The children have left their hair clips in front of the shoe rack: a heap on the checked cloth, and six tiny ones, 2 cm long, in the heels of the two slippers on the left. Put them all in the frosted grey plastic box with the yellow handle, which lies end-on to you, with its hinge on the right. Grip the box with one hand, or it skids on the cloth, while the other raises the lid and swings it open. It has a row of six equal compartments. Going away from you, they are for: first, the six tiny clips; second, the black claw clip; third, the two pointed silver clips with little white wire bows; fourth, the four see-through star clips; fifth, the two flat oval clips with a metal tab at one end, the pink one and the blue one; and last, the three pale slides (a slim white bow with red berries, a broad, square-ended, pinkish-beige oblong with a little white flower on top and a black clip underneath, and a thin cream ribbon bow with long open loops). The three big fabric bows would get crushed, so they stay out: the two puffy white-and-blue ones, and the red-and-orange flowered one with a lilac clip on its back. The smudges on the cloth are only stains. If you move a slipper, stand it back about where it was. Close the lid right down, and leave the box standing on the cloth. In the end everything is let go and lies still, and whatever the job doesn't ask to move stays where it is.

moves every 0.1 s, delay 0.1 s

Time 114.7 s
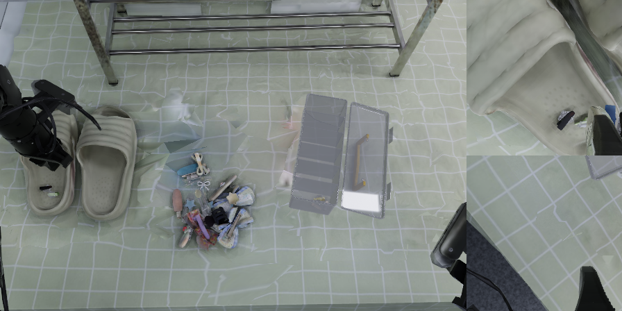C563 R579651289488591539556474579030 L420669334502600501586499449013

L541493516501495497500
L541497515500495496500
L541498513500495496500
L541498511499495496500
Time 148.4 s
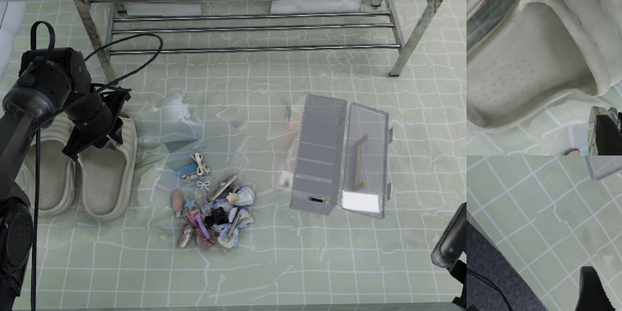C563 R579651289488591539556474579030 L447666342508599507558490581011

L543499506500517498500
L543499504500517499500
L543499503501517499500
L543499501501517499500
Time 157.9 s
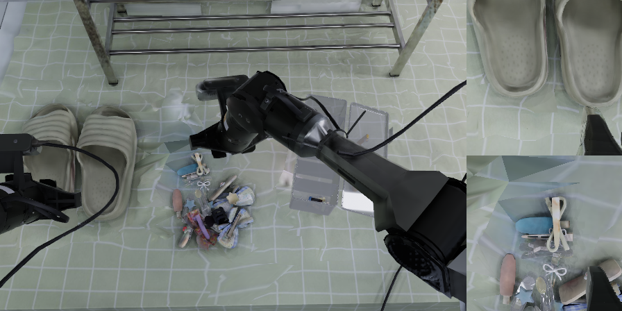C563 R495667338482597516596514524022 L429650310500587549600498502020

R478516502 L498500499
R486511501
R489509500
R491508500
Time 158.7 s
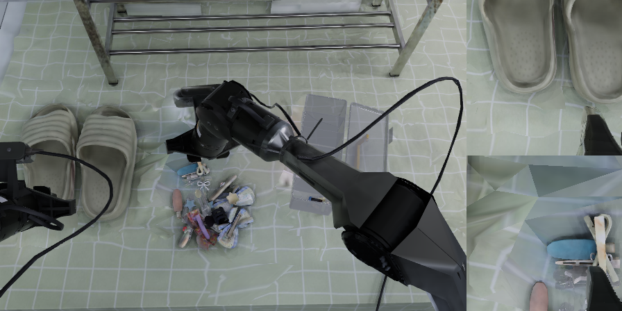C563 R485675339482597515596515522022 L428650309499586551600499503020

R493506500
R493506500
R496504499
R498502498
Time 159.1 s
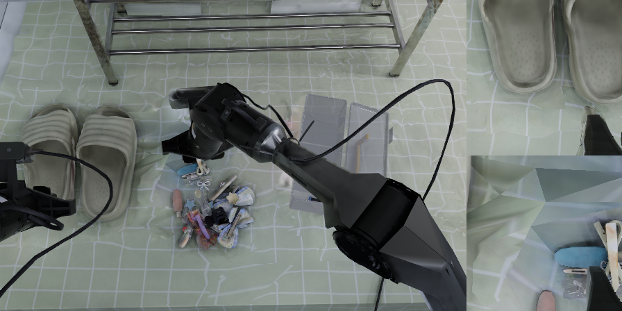C563 R483677340482597515596515522022 L428650309499586551600499503020

hold
hold
hold
hold
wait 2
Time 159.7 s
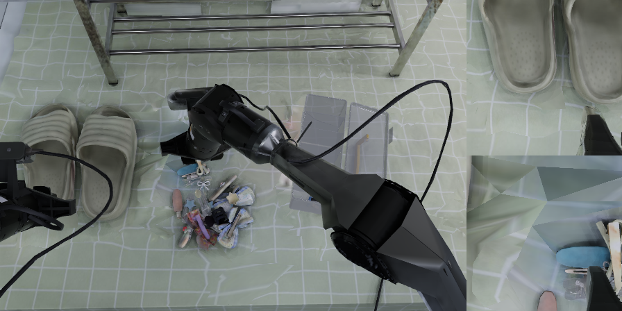C563 R483677340482597515597514522022 L428650309499586551600499503020

hold
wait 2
R500502502500500500495
R500505504500498500495
R500507506500497499500
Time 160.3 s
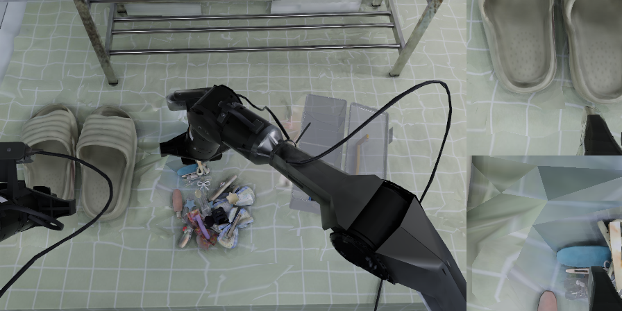C563 R482677340483597515597514522018 L428650309499586551600499503020

R500508507500496499500
R501507507500496499500
R501507507501496500500
R502504506
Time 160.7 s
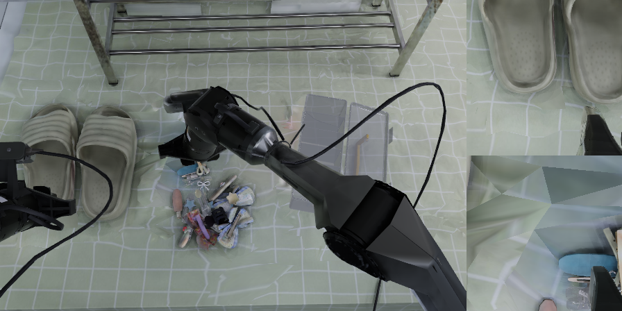C563 R482680341483598515596512526017 L428650309499586551600499503020

R502505505500498500500
R501508505
R501510504499499500500
R501509504499500500500
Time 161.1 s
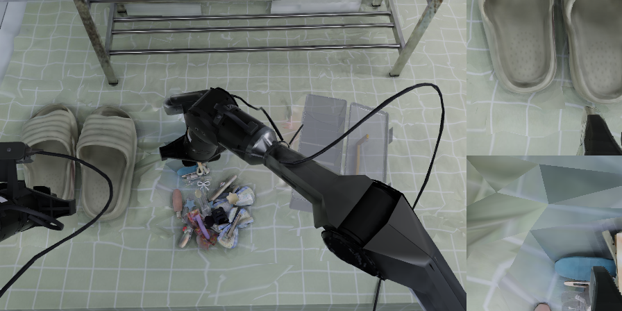C563 R482682341485598514595511528017 L428650309499586551600499503020

R501508504499500500500
R501508504
R501507504499500500500
R501507504
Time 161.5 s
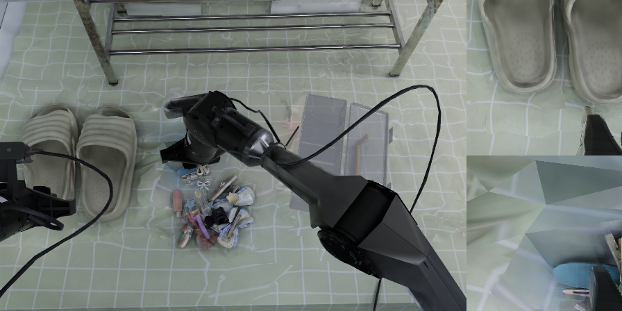C563 R482685341486598513595510528017 L428650309499586551600499503020

R501506504
R502505503
R502504503
R502503503
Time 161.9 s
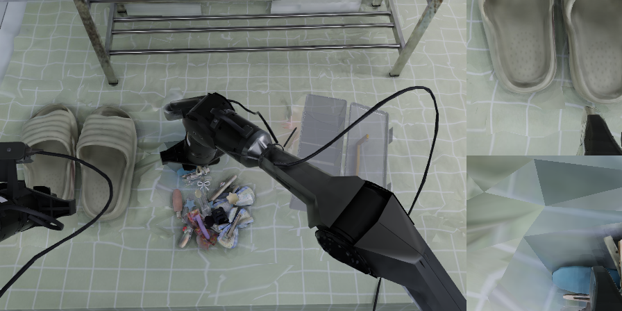C563 R482686341486598512595510528017 L428650309499586551600499503020

R502503503
R501502504500500501495
R501502503500500501495
R501502503499500501493
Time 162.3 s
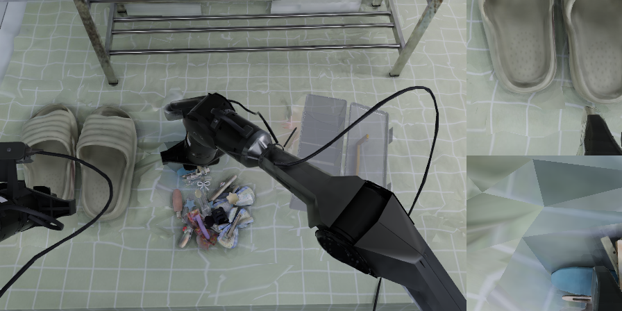C563 R482687341486598513595510528014 L428650309499586551600499503020

R501502502499500500494
R501501501499500500495
R501502500500500500495
R501502499500500499495
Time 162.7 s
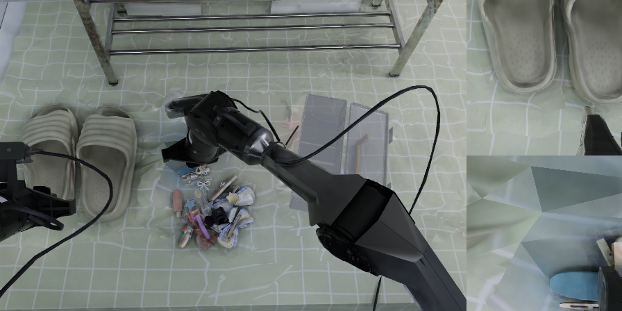C563 R482687342485598513595511528008 L428650309499586551600499503020

R501502499500500499495
R501502498499500499495
R501502499499500499506
hold
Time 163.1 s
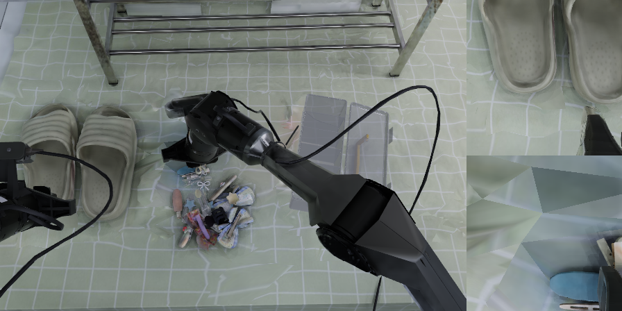C563 R482687342485598513595511528007 L428650309499586551600499503020

hold
hold
hold
R500493499500500501500
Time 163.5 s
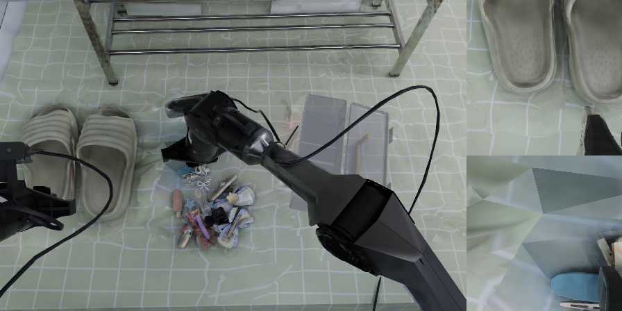C563 R482686342485598513595511528007 L428650309499586551600499503020

R500484499501500501500
R502472501503499503500
R503460502504499504500
R510453507506494504500
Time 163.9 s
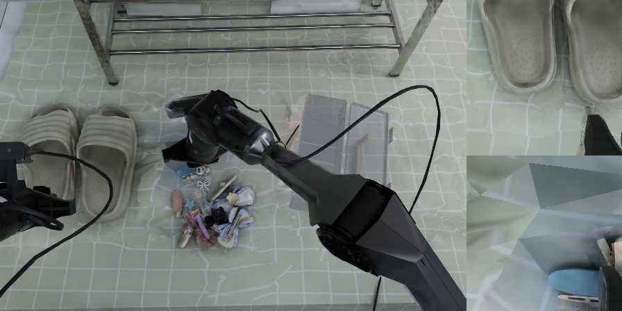C563 R483685342486598512595511528007 L428650309499586551600499503020

R517451512507490504500
R527459514507486502500
R532466516506484501500
R533471517506481500500
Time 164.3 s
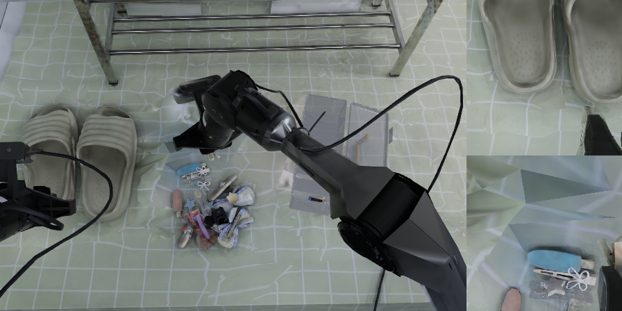C563 R490675345484598514592510539007 L428650309499586551600499503020

R532474519507480501500
R533478519507479501500
R533481519507478501500
R533484520508477501500
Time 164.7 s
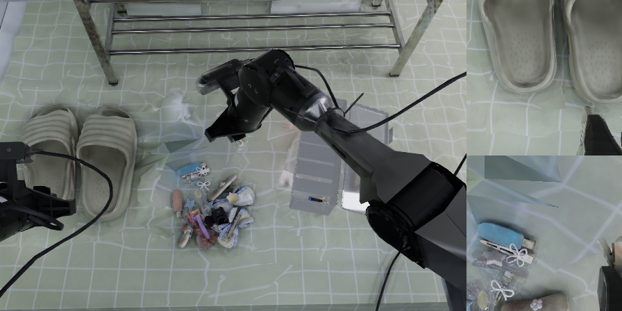C563 R502671350483598512581507558007 L428650309499586551600499503020

R533486520508477501500
R533487519509477502500
R534487519509477502500
R534487518510477502500
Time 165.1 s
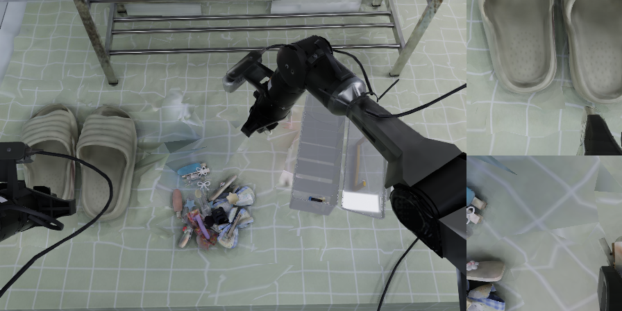C563 R514671355480598510564505577007 L428650309499586551600499503020

R534487518510478502500
R534487518510479503500
R534488518510480503500
R532488517509483503500
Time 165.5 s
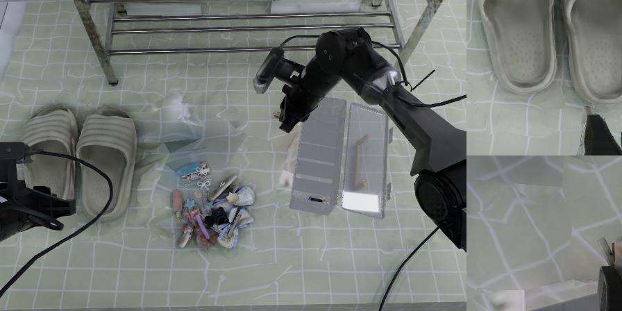C563 R527672360477597509543502590007 L428650309499586551600499503020

R527488515509486502500
R522487513508489502500
R512487508506493502500
R509487507505494502500
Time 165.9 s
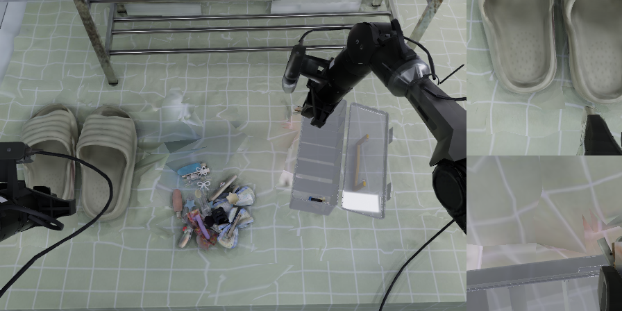C563 R537672364474596510529497596007 L428650309499586551600499503020

R508488506505495502500
R509488506504495502500
R508489506504496502500
R507489505504497502500
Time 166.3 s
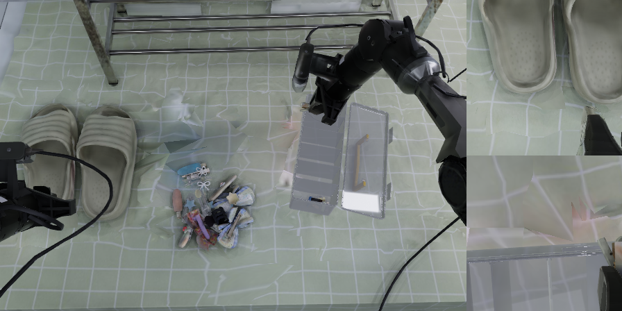C563 R540672365473595511523495597007 L428650309499586551600499503020

R506489505504497502500
R506490505504497502500
R506490505503497502500
R503490504503498502500
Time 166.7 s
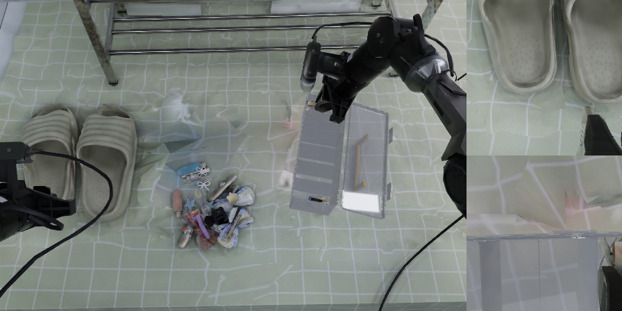C563 R543672366472595512520494598007 L428650309499586551600499503020

R500490503
R498491502
R498491502
R498491502
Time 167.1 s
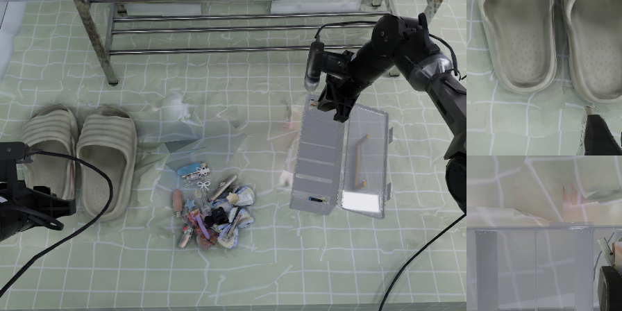C563 R544671367471595512519494598007 L428650309499586551600499503020

R498492502
R499492502
R500493502
R500495501
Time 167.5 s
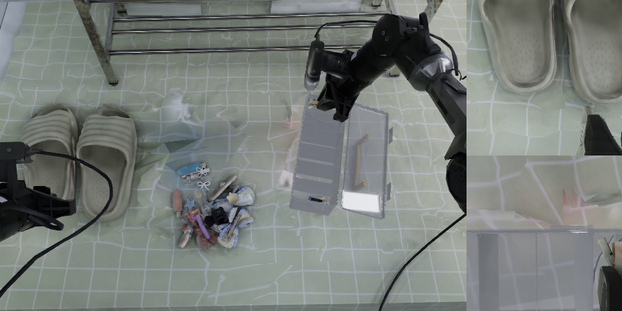C563 R544671367470595512519493598007 L428650309499586551600499503020

R500497501
hold
hold
hold
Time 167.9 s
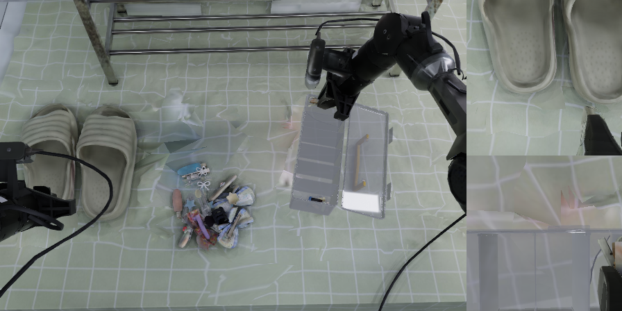C563 R544669367470594513519493598007 L428650309499586551600499503020

R505508501498500499500
R510516502497500498500
R510525502495500498500
R507533502493500497500
R503529500494500498500
R501521499496500498500
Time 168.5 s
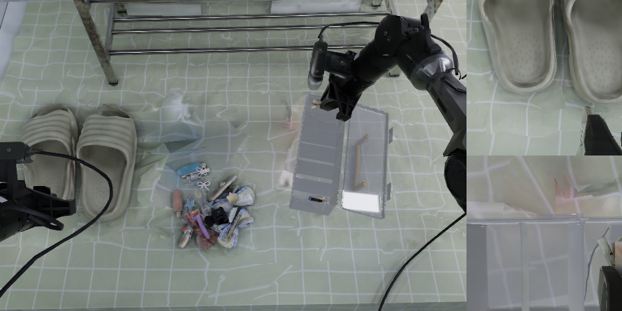C563 R546674368471595511519495598007 L428650309499586551600499503020

R501513498497500498500
R501509498
R501509498498500499514
R501508498498500499506
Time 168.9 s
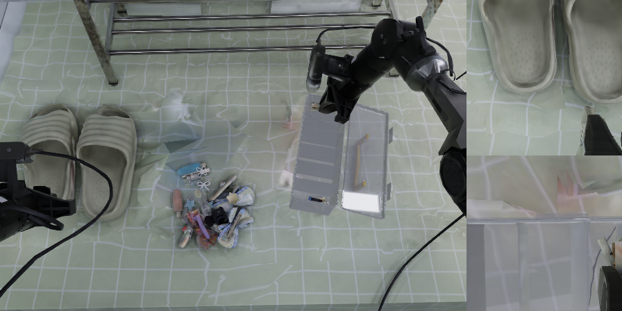C563 R546677368471595509519496598009 L428650309499586551600499503020

R501508498
R501507498
R501505499
R500503499
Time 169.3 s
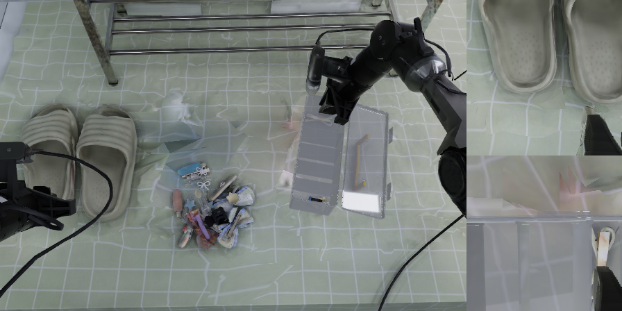C563 R546678368471595508519497598013 L428650309499586551600499503020

hold
R504487498502500500500
R508473496504500501500
R496472489503497500500
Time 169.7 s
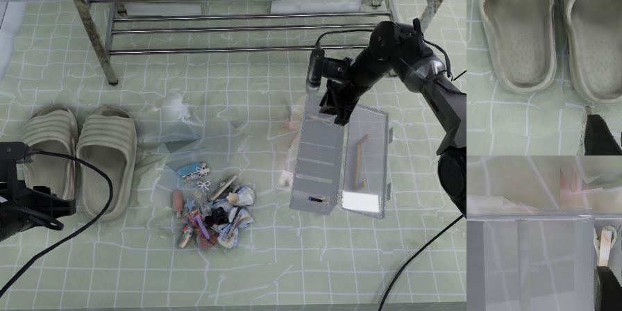C563 R546678368472596508519497598013 L428650309499586551600499503020

R484474484503494498500
R472484479502491497506
R464492474500490496506
R462495472500490496507
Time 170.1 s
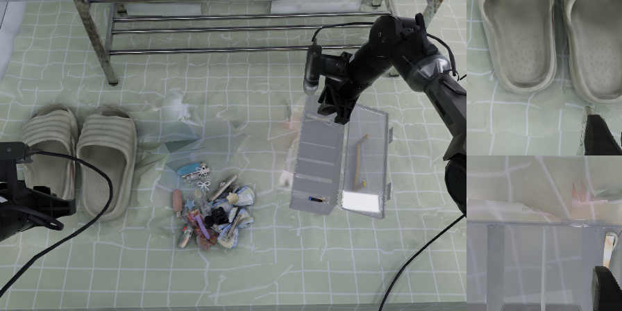C563 R542671364473596510513494599016 L428650309499586551600499503020

R464495471500491496500
R466494470501491496505
R466493471501491496500
R467493470502491496506
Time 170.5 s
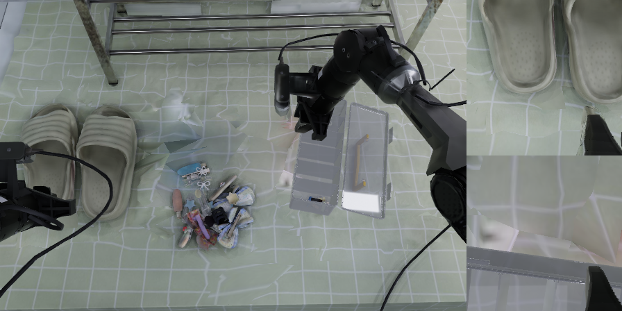C563 R530671355477597506502494600023 L428650309499586551600499503020

R468493470502490496505
R469494468502490496506
R470494468503490496500
R471494466503491496506
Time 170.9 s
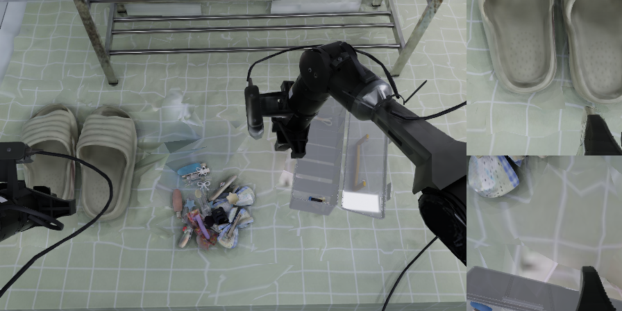C563 R520670345482598504490494599030 L428650309499586551600499503020

R472493466503491496505
R473493466503490497506
R474492466504490497500
R475494464504490497506
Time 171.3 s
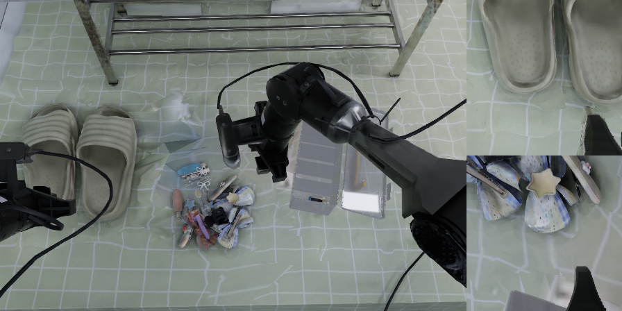C563 R511669334486599504478493597037 L428650309499586551600499503020

R475494464504491497500
R482495476503494499500
R483497480502496500500
R484499481502497500500
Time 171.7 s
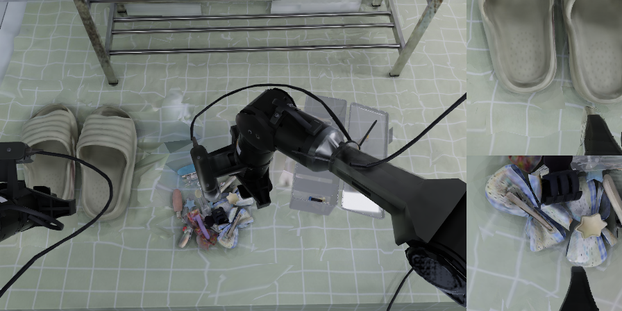C563 R504669323490599505468492594042 L428650309499586551600499503020

R485500482502498500500
R488500485
R489500488501498500500
R490501491
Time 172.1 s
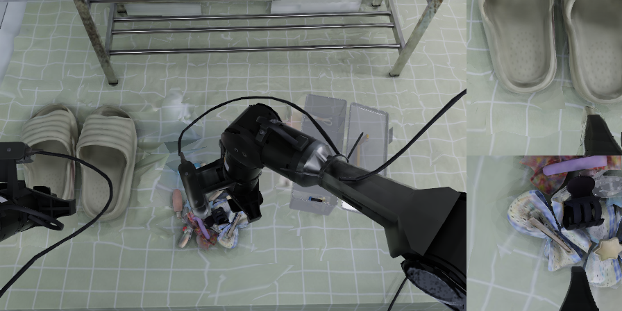C563 R500670318491599505465492594042 L428650309499586551600499503020

R490501491
R490502492
R491503493
R491503494
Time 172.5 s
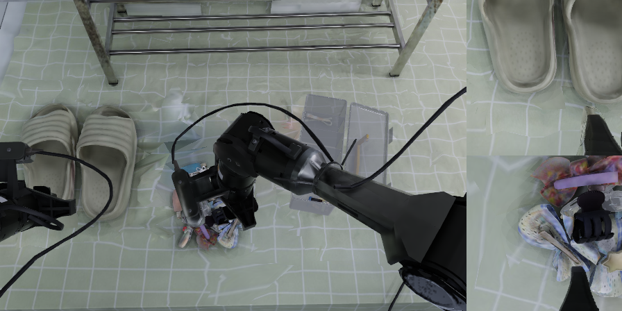C563 R498670315492600505465492593042 L428650309499586551600499503020

R491503494
R491504494500499500500
R493503496
R494501498
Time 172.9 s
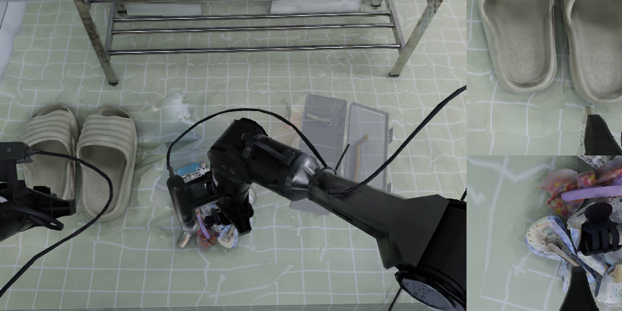C563 R496671313492600505464493593042 L428650309499586551600499503020

R496499499
R497499499
R497499499
R497499499
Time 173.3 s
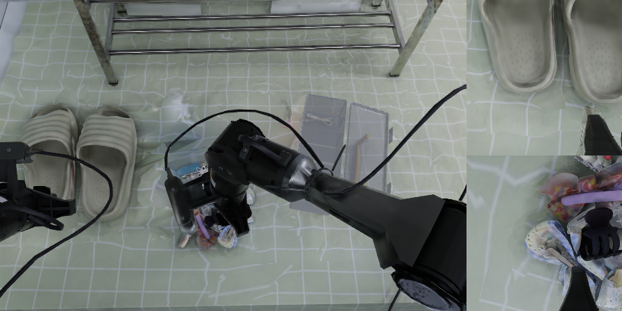C563 R496671313492600505464493593042 L428650309499586551600499503020

R498499499
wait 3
R499503501501497500500
R499506502501494499500
R499508502500492499500
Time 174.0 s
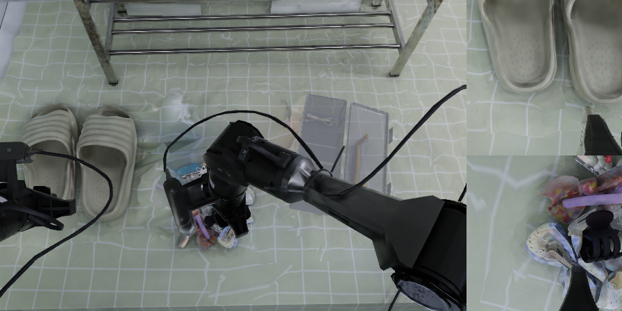C563 R495671313492600505463492593042 L428650309499586551600499503020

R498509502500490499496
R498509503500490499500
R498508503500491499500
R499508503500494498500
